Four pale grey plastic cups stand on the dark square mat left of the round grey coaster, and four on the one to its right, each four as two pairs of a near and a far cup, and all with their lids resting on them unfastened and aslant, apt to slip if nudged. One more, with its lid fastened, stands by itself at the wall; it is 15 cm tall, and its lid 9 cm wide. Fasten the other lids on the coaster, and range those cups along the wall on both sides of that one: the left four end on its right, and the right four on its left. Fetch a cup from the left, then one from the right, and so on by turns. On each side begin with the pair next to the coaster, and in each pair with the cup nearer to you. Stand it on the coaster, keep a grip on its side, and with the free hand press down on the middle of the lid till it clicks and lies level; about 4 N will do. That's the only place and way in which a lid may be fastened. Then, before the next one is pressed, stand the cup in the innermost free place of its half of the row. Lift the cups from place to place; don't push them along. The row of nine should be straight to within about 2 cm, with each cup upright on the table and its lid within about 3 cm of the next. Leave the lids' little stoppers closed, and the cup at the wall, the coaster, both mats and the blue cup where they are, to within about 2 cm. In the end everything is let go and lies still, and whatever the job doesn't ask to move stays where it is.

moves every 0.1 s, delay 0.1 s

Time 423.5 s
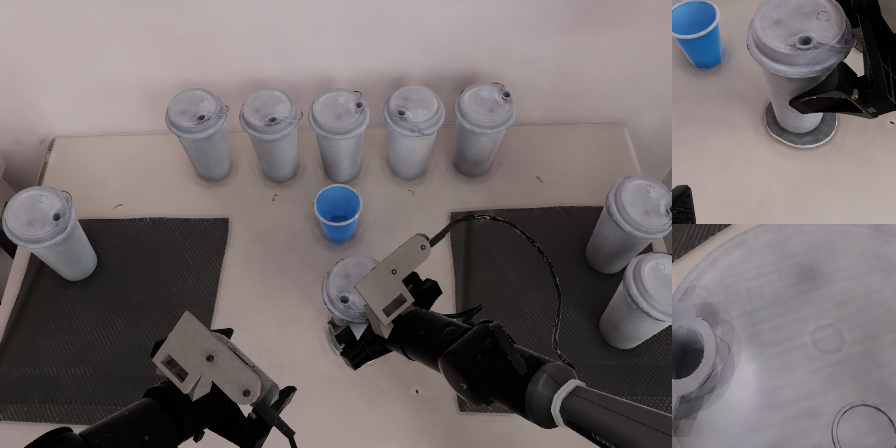C559 R497686332451564559575498566084 L472663307553563557574498433093

R500500500500500500492
R500500500500500500492
R500500500500500500492
R501494501500500500492
R503488502500500500492
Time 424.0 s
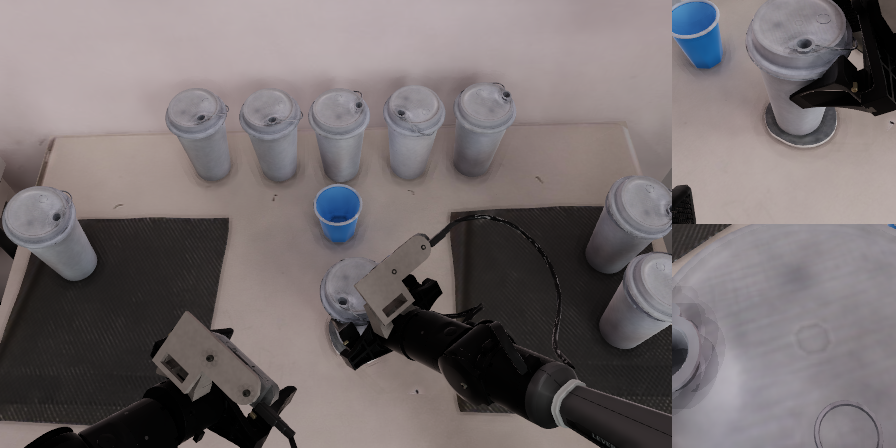C559 R497685332451564559576498566074 L472663307553563557574498433093

R513484510500502499495
R522483517500504499506
R530486523499506499500
R532490525499506500500
R532492525499506500500
